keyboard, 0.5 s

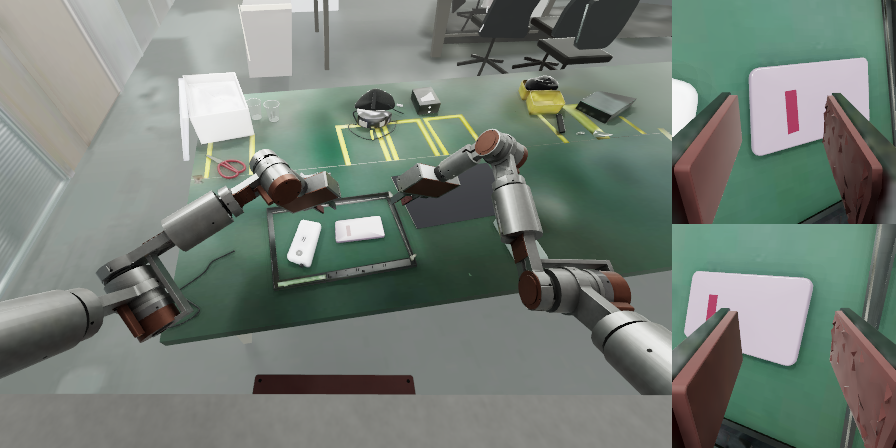R 198 649 604, -50 84 20, 85 44 28, 34. L -23 650 576, 41 84 35, 90 -44 0, 34. Base. Camera 777, 0 79 62, 100 -1 0

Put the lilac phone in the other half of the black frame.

esc
